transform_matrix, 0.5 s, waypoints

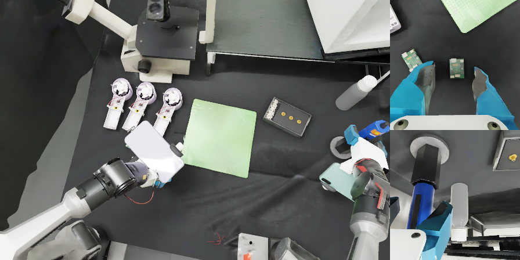R 333 -479 126, 61 -33 -72, 48 88 0, 67. L 215 96 16, 24 -21 -95, -67 -75 0, 46. Camera 58 -14 881, 33 2 -94, 7 -100 0
right matrix: -0.633 0.479 0.608 0.333 0.346 0.878 -0.331 -0.479 -0.693 0.001 -0.721 0.126; gripper: 0.067
left matrix: 0.706 -0.667 0.240 0.215 -0.632 -0.745 -0.212 0.096 0.320 -0.002 -0.947 0.016; gripper: 0.046

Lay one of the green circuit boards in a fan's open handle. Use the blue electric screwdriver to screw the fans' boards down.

right matrix: -0.622 0.479 0.619 0.339 0.344 0.878 -0.334 -0.480 -0.703 0.006 -0.711 0.124; gripper: 0.066
left matrix: 0.709 -0.666 0.232 0.215 -0.636 -0.746 -0.200 0.096 0.306 -0.006 -0.952 0.012
